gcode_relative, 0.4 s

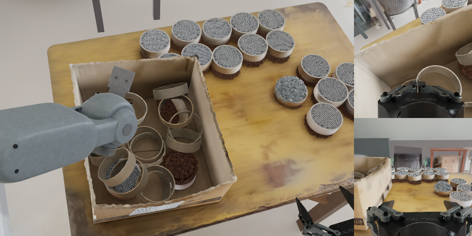R 420 -334 163, 93 25 -28, 26 -97 1, 101. L 677 114 97, 64 9 -77, -17 -95 -25, 4. Camera 169 3 870, 51 -5 -86, -1 -100 6

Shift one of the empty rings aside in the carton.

T2 G91 G1 X8.9 Y0.7 Z-23.2 A-0.1 B-1.6 C1.0 S0.0
